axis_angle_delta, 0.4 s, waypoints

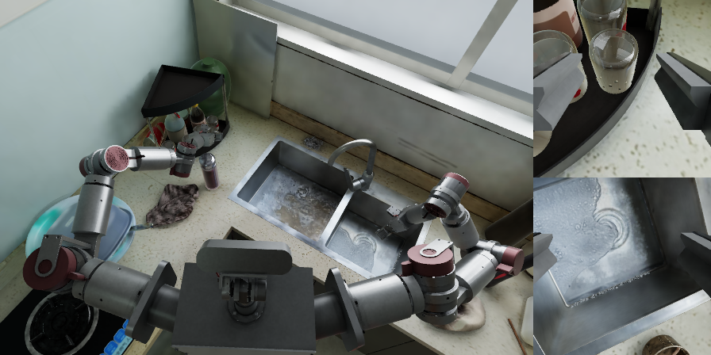R 318 -472 123, 30 0 -95, 63 -75 20, 83. L 733 221 96, 75 -6 -66, -7 -100 1, 53. Camera -192 -30 1200, 54 0 -84, 4 -100 2

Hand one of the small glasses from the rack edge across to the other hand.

right position: 0.2 -0.2 0.2; rotation: 0.40 -0.66 -0.63 0.1
left position: 1.0 -0.1 -2.0; rotation: 0.50 0.67 -0.55 0.3; gripper: 5.2
